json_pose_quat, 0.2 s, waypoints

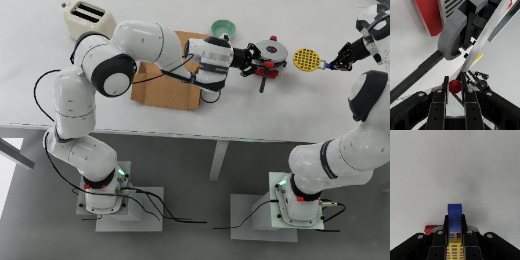R 466 -518 127, 8 39 -92, -98 21 0, 18. L 446 -223 142, 19 -89 -41, 71 -16 69, 21. Camera -313 19 1129, 41 2 -91, 6 -100 1
{"right": {"position": [0.466, -0.518, 0.127], "rotation": [0.158, -0.614, 0.763, 0.129], "gripper": 0.018}, "left": {"position": [0.446, -0.223, 0.142], "rotation": [0.526, 0.749, 0.378, -0.136], "gripper": 0.021}}

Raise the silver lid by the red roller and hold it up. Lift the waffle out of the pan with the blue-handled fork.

{"right": {"position": [0.464, -0.515, 0.129], "rotation": [0.157, -0.609, 0.767, 0.128], "gripper": 0.000}, "left": {"position": [0.443, -0.221, 0.113], "rotation": [0.517, 0.753, 0.383, -0.137], "gripper": 0.000}}
